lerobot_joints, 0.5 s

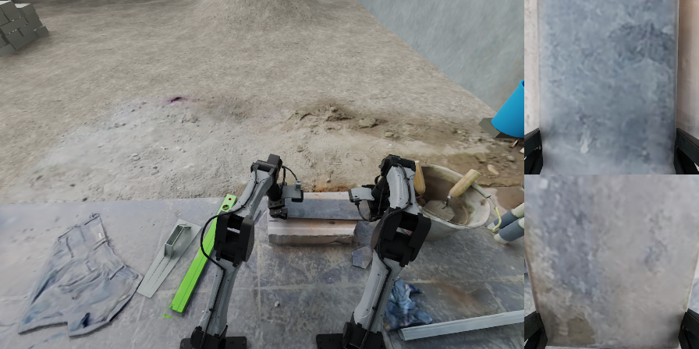R joints -23 136 129 -85 -4 -109, 423 -369 103, 1 7 -100, 100 -6 0, 92. L joints -22 141 134 -75 24 72, 448 -43 99, -2 -42 -91, -100 8 -1, 92. Camera -46 44 868, 66 0 -75, -2 -100 -2
{"right_j1.pos": -23.2, "right_j2.pos": 135.7, "right_j3.pos": 129.4, "right_j4.pos": -84.9, "right_j5.pos": -4.2, "right_j6.pos": -109.2, "right_grip.pos": 94, "left_j1.pos": -21.8, "left_j2.pos": 140.8, "left_j3.pos": 134.3, "left_j4.pos": -75.1, "left_j5.pos": 23.6, "left_j6.pos": 71.7, "left_grip.pos": 94}

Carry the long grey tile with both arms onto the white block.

{"right_j1.pos": -23.6, "right_j2.pos": 137.1, "right_j3.pos": 129.4, "right_j4.pos": -85.2, "right_j5.pos": -5.1, "right_j6.pos": -109.6, "right_grip.pos": 52, "left_j1.pos": -22.0, "left_j2.pos": 142.3, "left_j3.pos": 135.3, "left_j4.pos": -76.2, "left_j5.pos": 23.1, "left_j6.pos": 71.0, "left_grip.pos": 52}
